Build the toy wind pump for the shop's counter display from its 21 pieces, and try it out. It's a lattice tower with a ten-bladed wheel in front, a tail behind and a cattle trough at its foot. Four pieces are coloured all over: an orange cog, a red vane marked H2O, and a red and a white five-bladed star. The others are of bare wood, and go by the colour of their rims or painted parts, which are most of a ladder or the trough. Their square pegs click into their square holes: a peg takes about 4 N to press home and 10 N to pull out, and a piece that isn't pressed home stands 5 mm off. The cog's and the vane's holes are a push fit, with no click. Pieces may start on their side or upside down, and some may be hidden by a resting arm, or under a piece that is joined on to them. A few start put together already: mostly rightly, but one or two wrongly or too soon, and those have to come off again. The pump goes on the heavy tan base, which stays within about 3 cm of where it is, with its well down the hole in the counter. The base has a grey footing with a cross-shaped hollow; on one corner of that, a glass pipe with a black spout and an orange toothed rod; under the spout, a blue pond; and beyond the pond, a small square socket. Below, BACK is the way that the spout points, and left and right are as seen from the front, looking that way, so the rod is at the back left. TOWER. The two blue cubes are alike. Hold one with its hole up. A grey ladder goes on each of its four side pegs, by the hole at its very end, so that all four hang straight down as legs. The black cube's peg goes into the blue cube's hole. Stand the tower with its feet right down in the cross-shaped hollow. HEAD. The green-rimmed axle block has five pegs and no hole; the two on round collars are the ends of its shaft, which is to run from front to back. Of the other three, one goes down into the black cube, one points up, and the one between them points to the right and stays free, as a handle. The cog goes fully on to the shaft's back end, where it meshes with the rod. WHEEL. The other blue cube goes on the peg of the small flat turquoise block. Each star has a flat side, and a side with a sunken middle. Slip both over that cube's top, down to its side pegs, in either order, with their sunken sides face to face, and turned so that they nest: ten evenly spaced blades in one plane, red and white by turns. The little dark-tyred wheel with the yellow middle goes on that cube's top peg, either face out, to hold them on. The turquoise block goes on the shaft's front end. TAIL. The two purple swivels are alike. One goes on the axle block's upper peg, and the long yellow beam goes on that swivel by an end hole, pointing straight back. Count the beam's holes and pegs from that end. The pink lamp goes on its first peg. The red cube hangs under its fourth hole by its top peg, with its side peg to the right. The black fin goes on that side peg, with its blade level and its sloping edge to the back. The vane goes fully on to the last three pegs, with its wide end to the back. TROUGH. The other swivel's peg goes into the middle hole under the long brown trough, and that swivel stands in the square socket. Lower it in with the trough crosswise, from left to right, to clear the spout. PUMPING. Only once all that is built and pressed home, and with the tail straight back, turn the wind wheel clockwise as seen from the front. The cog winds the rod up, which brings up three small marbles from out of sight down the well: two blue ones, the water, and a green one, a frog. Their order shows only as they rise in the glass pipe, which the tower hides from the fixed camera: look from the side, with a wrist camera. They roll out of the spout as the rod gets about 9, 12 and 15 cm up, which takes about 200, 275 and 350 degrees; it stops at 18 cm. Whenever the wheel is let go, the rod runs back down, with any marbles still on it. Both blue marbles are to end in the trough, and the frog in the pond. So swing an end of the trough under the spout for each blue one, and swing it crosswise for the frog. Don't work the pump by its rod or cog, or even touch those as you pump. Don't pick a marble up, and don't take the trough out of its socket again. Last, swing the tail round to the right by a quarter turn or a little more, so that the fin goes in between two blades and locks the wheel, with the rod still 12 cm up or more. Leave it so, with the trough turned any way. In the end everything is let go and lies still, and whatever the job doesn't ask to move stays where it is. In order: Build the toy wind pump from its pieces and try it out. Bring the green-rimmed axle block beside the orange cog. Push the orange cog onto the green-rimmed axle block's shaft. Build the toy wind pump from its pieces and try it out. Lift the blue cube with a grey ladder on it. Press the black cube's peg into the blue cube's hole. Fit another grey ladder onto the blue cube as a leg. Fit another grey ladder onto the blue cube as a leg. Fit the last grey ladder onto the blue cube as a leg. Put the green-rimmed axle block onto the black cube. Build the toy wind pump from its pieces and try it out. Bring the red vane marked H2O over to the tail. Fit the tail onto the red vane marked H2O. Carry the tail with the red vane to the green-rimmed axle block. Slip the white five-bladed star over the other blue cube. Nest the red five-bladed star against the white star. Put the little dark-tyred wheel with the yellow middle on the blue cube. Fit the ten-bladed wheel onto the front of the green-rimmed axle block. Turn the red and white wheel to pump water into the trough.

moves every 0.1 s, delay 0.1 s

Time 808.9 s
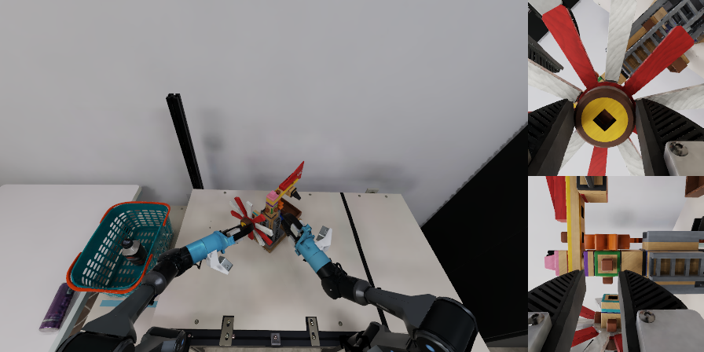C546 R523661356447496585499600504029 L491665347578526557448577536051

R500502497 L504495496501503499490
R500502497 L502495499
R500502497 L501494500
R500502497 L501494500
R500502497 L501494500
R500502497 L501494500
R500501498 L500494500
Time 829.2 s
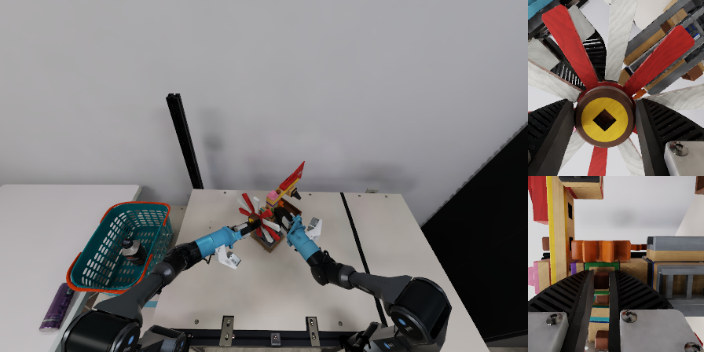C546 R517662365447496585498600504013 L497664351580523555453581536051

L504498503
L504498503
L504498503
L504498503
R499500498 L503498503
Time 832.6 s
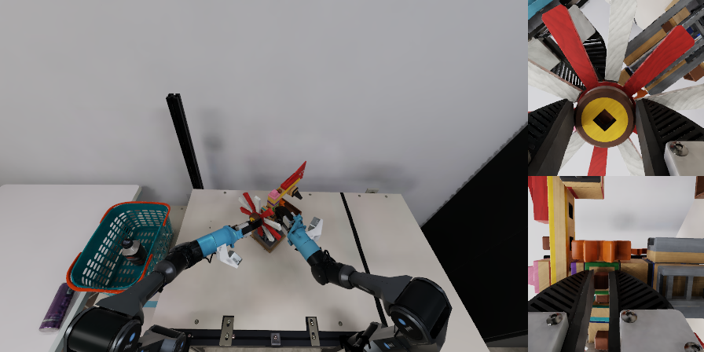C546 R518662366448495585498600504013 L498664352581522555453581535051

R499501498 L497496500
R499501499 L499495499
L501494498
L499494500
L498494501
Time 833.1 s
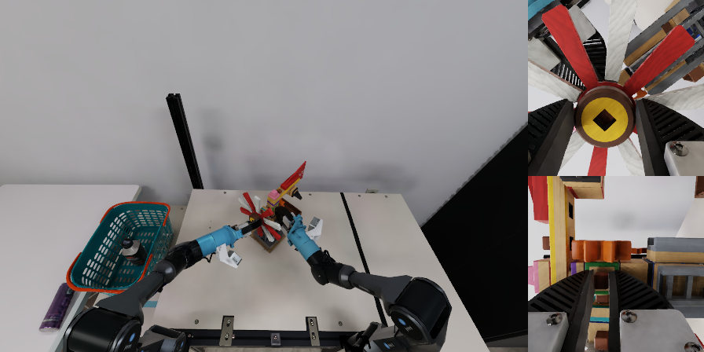C546 R518662365448495585498600504013 L498664352581523554453581535051

L498493500
L499492500
L499494500
L500495500
L501496501
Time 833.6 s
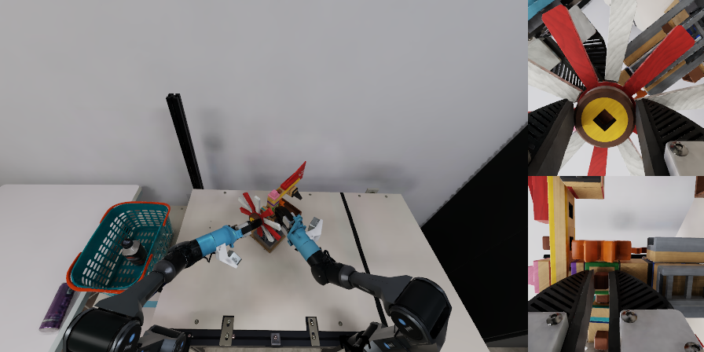C546 R518662365448495585498600504013 L498664352581523554453581535051

L501496501
L501496501
L501496501
L501496501
L501496501
L501496501
L501496501
L501496501
L501496501
L498497498
L496499496
L494500494500500500490
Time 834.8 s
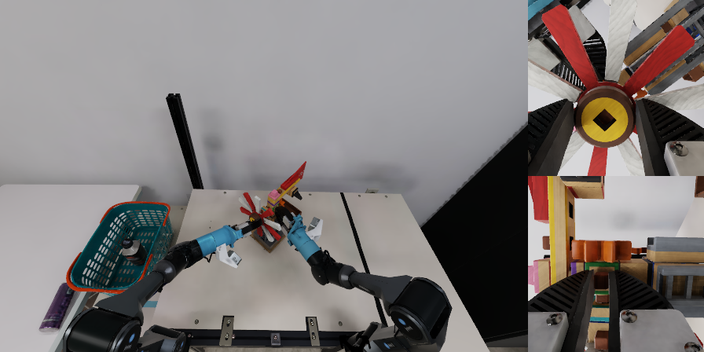C546 R518662365447495585498600504013 L498664352581523554453581536051

L495500494
L495499493
R502499501 L494499492
R502499502 L495499492
R503499503 L496497493502501502490
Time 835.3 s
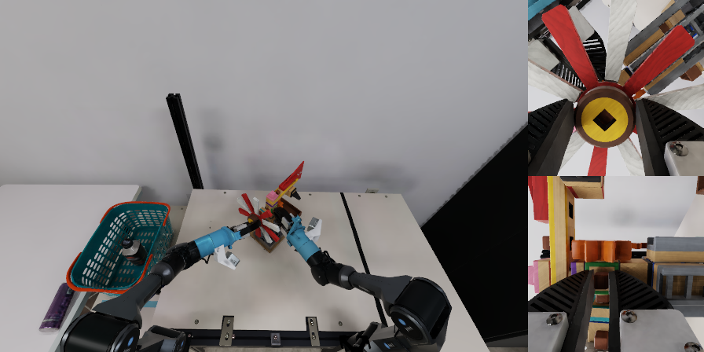C546 R517662364446495584500600506013 L496664351580524555452580536051

R504499503 L498495494505502506490
R504499503 L499496495504502505490
R504499503 L498497497503501503490
R504500503 L497497499
R504499503499502502490 L497496499
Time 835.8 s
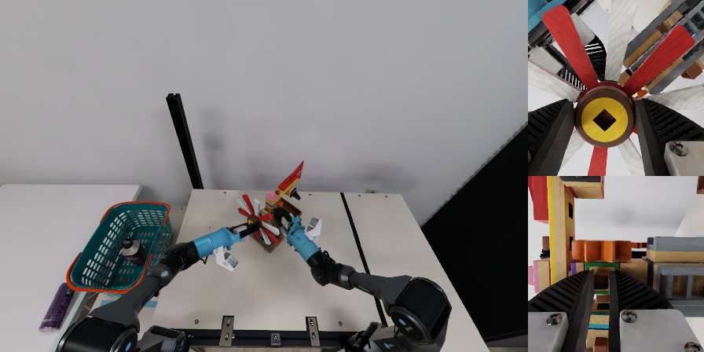C546 R517662364446495584500600506013 L496664349581525553450577539051

R503499503 L497496499
R503499503 L498496499
R504500503499502502490 L498496499
R504500503498502502490 L498496499
R504500504498502502490 L497496499
R504499504499502502490 L497496499
R504500504498502502490 L498497499
R504500504498502502490 L498497499
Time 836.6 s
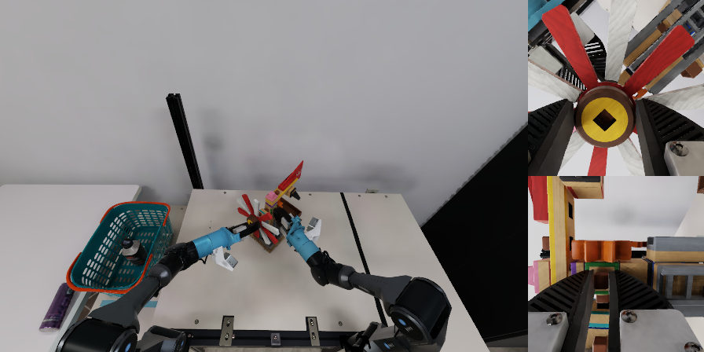C546 R516662364445495584501600506013 L496664349581525554449577540051

R504500504499502502490 L499497499
R504500504499502502490 L499497499
R504499504498502502490 L499497499
R504499504499502502490 L498498499
R504500504499502502490 L498498499
R504500504499502502490 L499498499
R504500504499502502490
R504499504499502502490
R504500504499502502490
R504500504499502502490
R504499504499502502490
R504499504499502502490
R505500504499502502490
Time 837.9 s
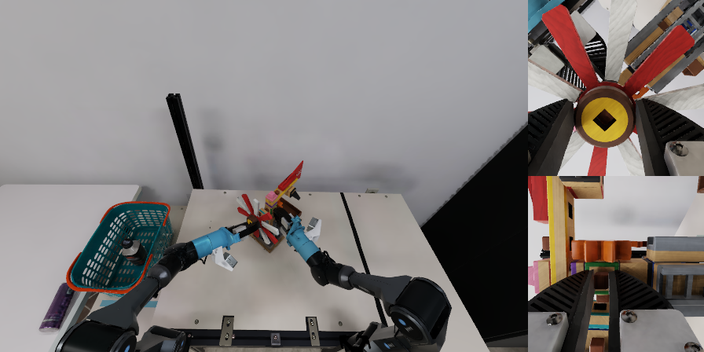C546 R516662364445495584500600506013 L496663349581525554449576540051

R504500504499502502490
R505500504499502502490 L501500503
R505499504499502502490 L503501505
R505500504499502502490 L505500507
R504500504499502502490 L504502507
R505499504499502502490 L505503506
R505499504499502502490 L505504506
R505500504499502502490 L504503505
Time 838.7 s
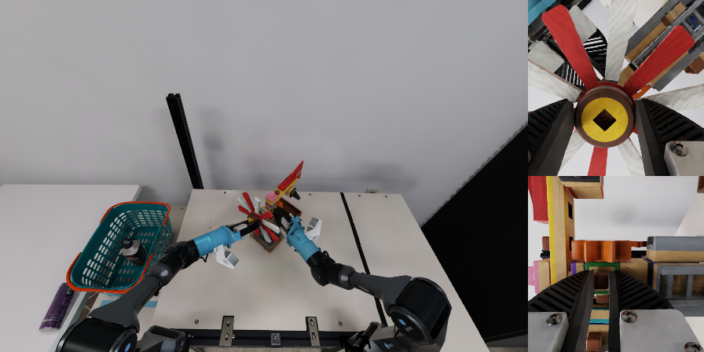C546 R517662364446495584500600505013 L496662350580524554449576541051

R504500503 L503503505
R503499503 L503503504
R503499503 L503503504
R503499503 L502503504
R503499503 L502503504
R503499503 L502503504
R503499503 L502503504
R502499502 L502503503
R502499502 L502503503
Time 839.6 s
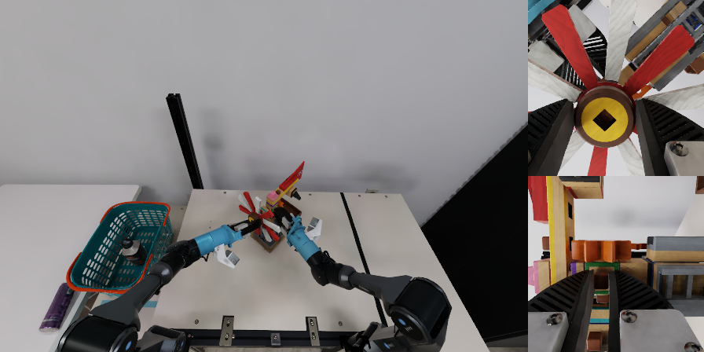C546 R517662365446495584499600505013 L497662351581524554449576541052

L501503502
L501503502
L501503502
L501503502
L501504501
L501503501
L500503501
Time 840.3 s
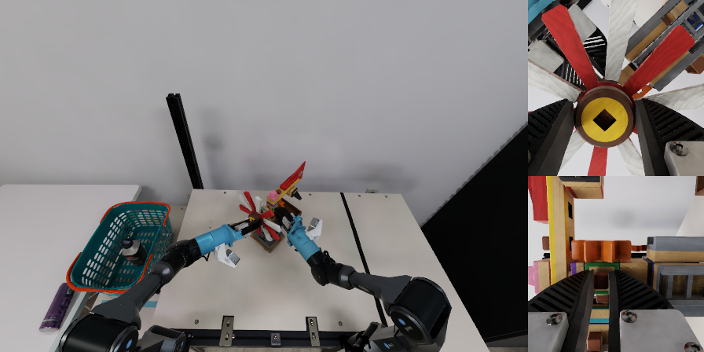C546 R518662365447495585498600505013 L497662351581524554450576541052

L500503501
L500503501
L500504501
L500504501
L500503501
L500503501
L500503501
L500503501
L499504500
L498505499
L498505499
L498505499499499499490
L498505499
L498505499
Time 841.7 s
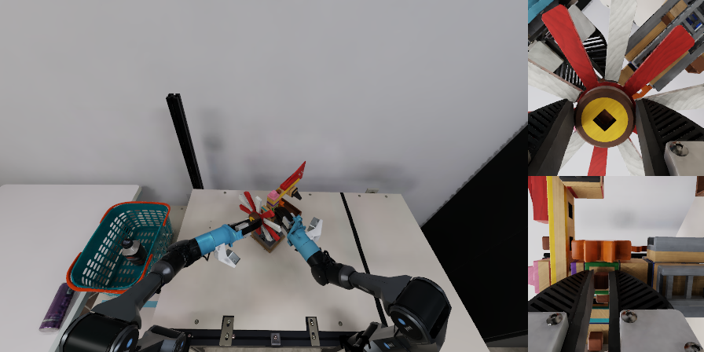C546 R518662365447495585499600505013 L497662352580524554450576541052

L499504499
L499504499
L499503499
L499503498
L499503498
L499503499
L499504499
L499503498
L499503498
L499504499
L499503499
L499503498
L499503498
L499503498
L499503498
L499503499
L499503499
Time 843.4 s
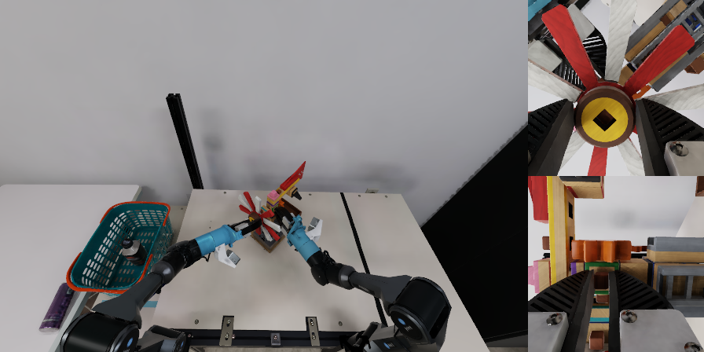C546 R518662365447495585499600505013 L497663352580524555450576540052

L499502499
L499502499
hold
hold
hold
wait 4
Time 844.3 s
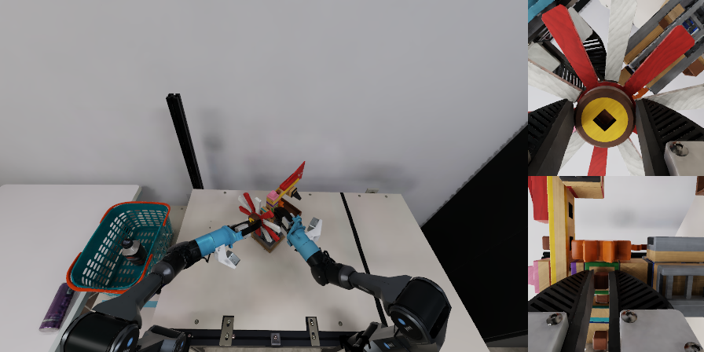C546 R517662365447495584499600505013 L497664351580524555450577540052

L501499501500500499490
L502500502499500498490
L502500502
L502499503
L502499504
L503499504
L503499504
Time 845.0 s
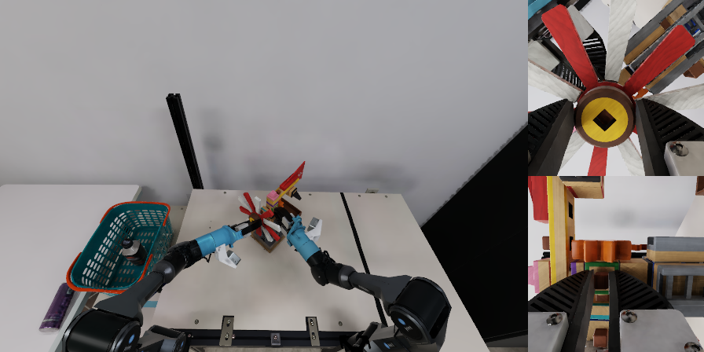C546 R517662365447495584499600505013 L498664352581523554451578538052

L503499505
L503499504
L502499503
L502499503
L501499503
L501499503
L501499503
L501499503
L501499503
L501499502
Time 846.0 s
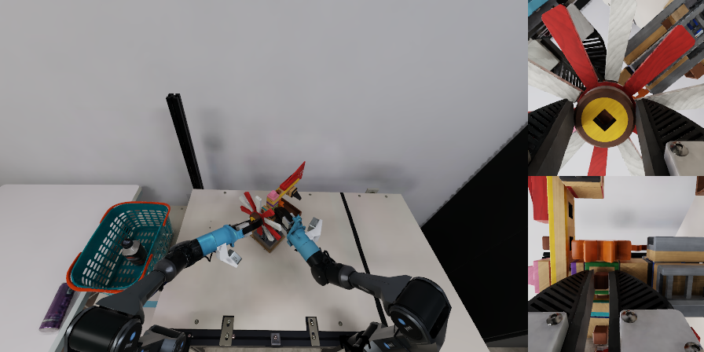C546 R517662365447495585498600505013 L498664352581523554452579538052

L501499502
hold
hold
hold
R498499499 L501498501
R498498498 L502496501501501500490
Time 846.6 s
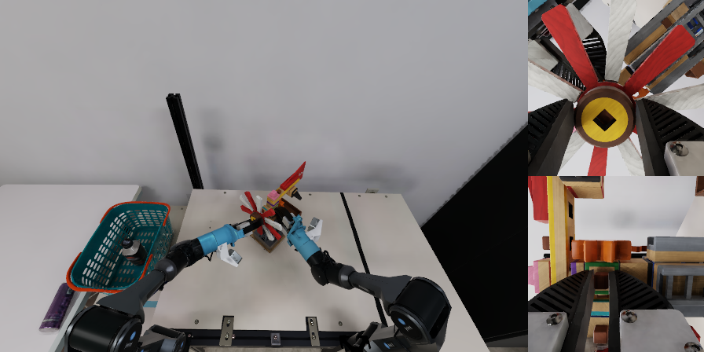C546 R518662365447495585498600505013 L499664353581524554451578539052

R495498496501498499490 L502496501
R492499494501497498490 L502496502
R490498493502496498490 L502496502
R488499491502495497490 L502496502
R486499489502494497490 L502495502501500498490
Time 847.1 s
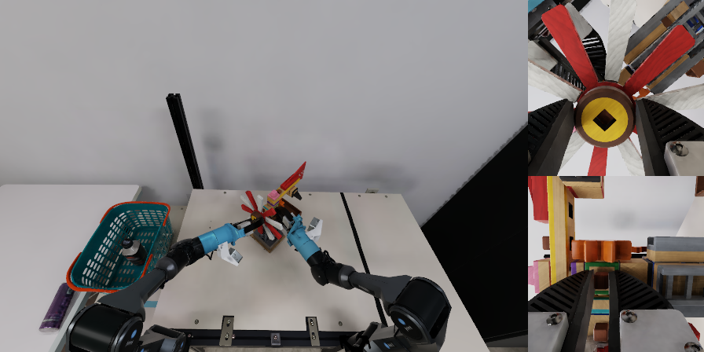C546 R518662365447495585498600505013 L499664354581524554451577539052

R484499488502493497490 L503495503
R483499486502493497490 L503495502
R480499484502492497490 L502494502
R480499484502492497490 L502494502
R480499484502492497490 L502494502
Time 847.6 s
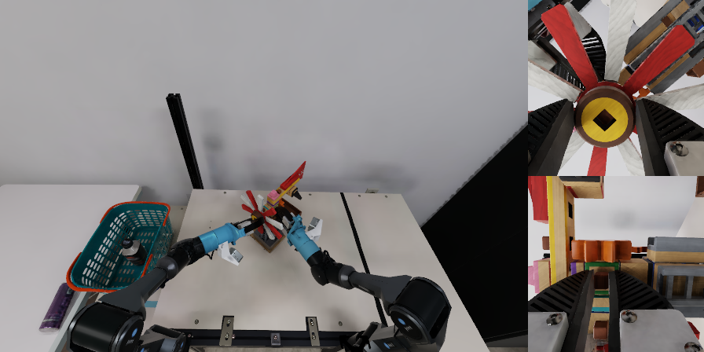C546 R518662365447495585499600505013 L499664354581524554451577540052

R480499484502492497490 L502494502
R481499484502492497490 L502494502
R487499489501494498490 L502495501
R492499494501497499490 L501496500
R497499498500499500490 L501497499
R501499501500501501490 L501498499501501499490
R503499502 L501498498
R505498503499502501490 L501498498
R508498505499503502490 L501499497
R508499506499504502490 L501499497
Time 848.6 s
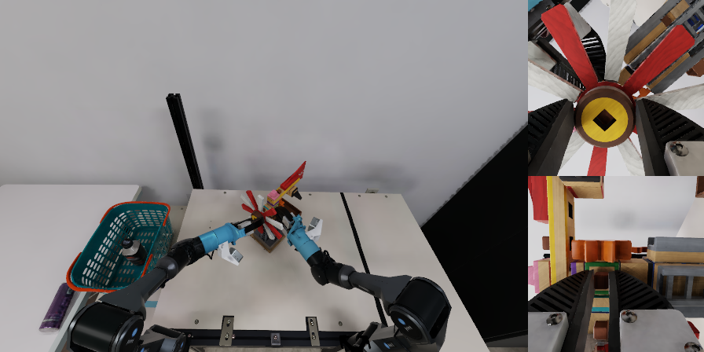C546 R518662365447495585499600505013 L499664354581524554450577540052

R511499507499505502490 L501499497500501499490
R512498508499505502490 L501499496
R515498510499506503490 L500500496
R515499510499506503490 L500500496
R515499510499506503490 L500500496
R515498510499506503490 L500500496
R515498510499506503490 L500500496
R515498509499506503490 L501500496
R515499510499506503490 L501500495
R515499510499506503490 L501500496
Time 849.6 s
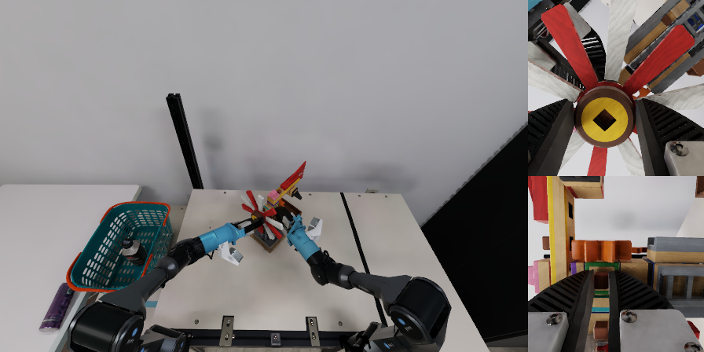C546 R518662365448495585498600505013 L499664354581523554450577540052

R515498510499506503490 L501500496
R515498510499506503490 L502500496
R515498510499506503490 L502500496
R515498510499506503490 L501500496
R515498510499506503490 L501500496
R514499509499505502490 L501500496
R511499507499504502490 L501499496
R508499505500503501490 L501499497
R506499504 L501499497
R504498502500501500490 L502498497
R501498501 L502498498
R499499499501499500490 L502498498
R499498499 L501498499
L501498499
L501497499
L502498498
L502498498
L501498498
